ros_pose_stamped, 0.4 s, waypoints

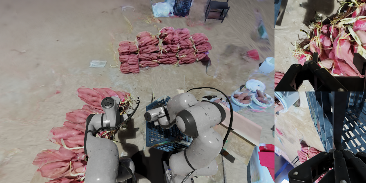R 487 -221 445, 48 -59 -65, 21 79 -57, 1. L 383 231 626, 30 6 -95, -37 93 -6, 71. Camera -93 77 1508, 61 -3 -79, -7 -100 -1
right_pose: {position: {x: 0.4868, y: -0.2211, z: 0.4451}, orientation: {x: 0.022, y: 0.907, z: -0.321, w: 0.271}}
right_gripper: {position: 0.0006}
left_pose: {position: {x: 0.3828, y: 0.2312, z: 0.6261}, orientation: {x: -0.193, y: 0.969, z: -0.002, w: 0.155}}
left_gripper: {position: 0.0705}

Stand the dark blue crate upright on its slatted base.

right_pose: {position: {x: 0.4837, y: -0.2168, z: 0.4267}, orientation: {x: 0.021, y: 0.918, z: -0.296, w: 0.263}}
right_gripper: {position: 0.0001}
left_pose: {position: {x: 0.4279, y: 0.1679, z: 0.4910}, orientation: {x: -0.295, y: 0.946, z: -0.080, w: 0.106}}
left_gripper: {position: 0.0709}
